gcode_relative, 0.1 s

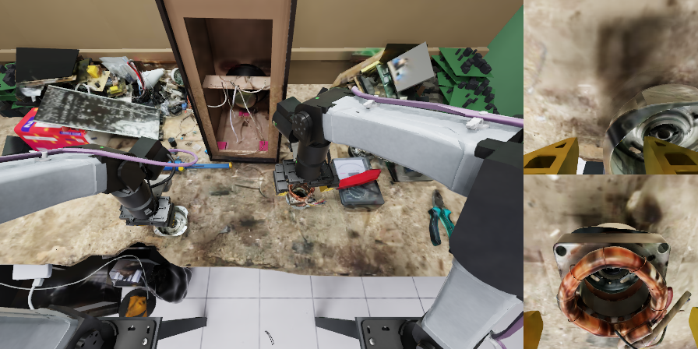R 310 -109 75, -3 -2 -100, 10 -99 2, 88. L 243 256 33, -1 11 -99, 0 -99 -11, 37. Camera 52 -8 556, 53 0 -85, 0 -100 0

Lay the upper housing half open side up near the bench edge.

T1 G91 G1 X0.0 Y0.0 Z0.0 A0.0 B0.0 C0.0 S87.3
T2 G91 G1 X-0.3 Y0.2 Z-0.2 A0.0 B0.0 C0.0 S37.4
